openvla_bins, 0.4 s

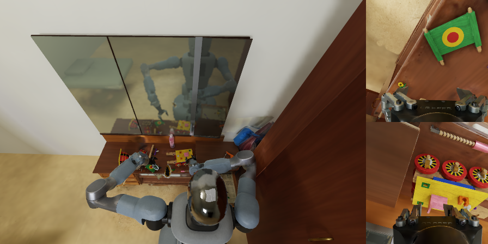R 55 317 1339, -13 -9 99, -93 35 -9, 44. L -216 383 1340, 46 35 82, -49 -66 56, 96. Camera 1340, 0 -66 -75

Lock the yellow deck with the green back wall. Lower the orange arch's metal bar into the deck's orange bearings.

151 122 121 119 130 55 59 69 152 132 131 90 76 254
